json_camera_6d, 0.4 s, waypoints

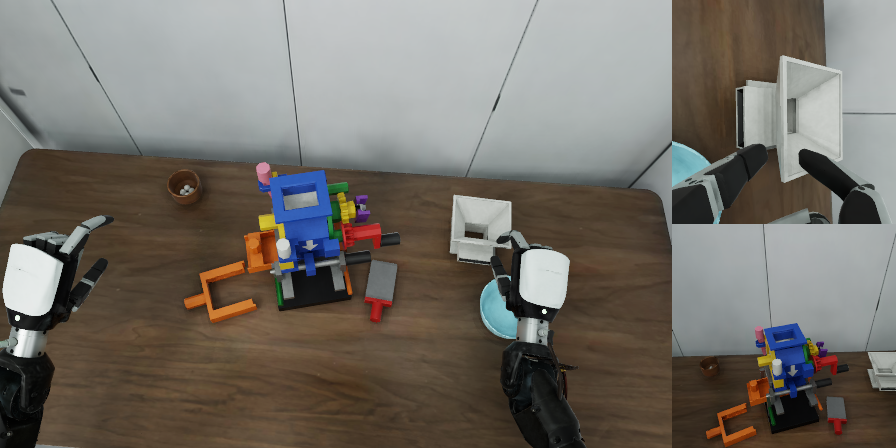R 292 47 983, -19 -30 94, 11 -95 -28, 22, tips -3 134 180, -6 174 176, -16 123 108, -30 128 112, -51 130 118. L -350 33 828, 52 -29 80, 31 -81 -50, 70, tips 53 116 170, 49 206 163, 39 129 100, 54 131 101, 76 130 103. Camera 1005, 0 -44 -90
{"right": {"position": [0.292, 0.047, 0.983], "rotation": [-0.976, -0.053, -0.211, 0.113, -0.953, -0.282], "gripper": 0.022, "thumb": [-0.003, 0.134, 0.180], "index": [-0.006, 0.174, 0.176], "middle": [-0.016, 0.123, 0.108], "ring": [-0.030, 0.128, 0.112], "little": [-0.051, 0.130, 0.118]}, "left": {"position": [-0.350, 0.033, 0.828], "rotation": [-0.799, -0.504, 0.328, 0.308, -0.812, -0.496], "gripper": 0.070, "thumb": [0.053, 0.116, 0.170], "index": [0.049, 0.206, 0.163], "middle": [0.039, 0.129, 0.100], "ring": [0.054, 0.131, 0.101], "little": [0.076, 0.130, 0.103]}}

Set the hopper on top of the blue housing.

{"right": {"position": [0.292, 0.035, 1.022], "rotation": [-0.975, -0.080, -0.206, 0.139, -0.946, -0.293], "gripper": 0.021, "thumb": [-0.003, 0.134, 0.180], "index": [-0.006, 0.174, 0.176], "middle": [-0.016, 0.123, 0.108], "ring": [-0.030, 0.128, 0.112], "little": [-0.051, 0.130, 0.118]}, "left": {"position": [-0.349, 0.033, 0.828], "rotation": [-0.798, -0.505, 0.329, 0.308, -0.811, -0.497], "gripper": 0.074, "thumb": [0.053, 0.117, 0.170], "index": [0.049, 0.205, 0.164], "middle": [0.039, 0.129, 0.100], "ring": [0.054, 0.131, 0.101], "little": [0.076, 0.130, 0.103]}}
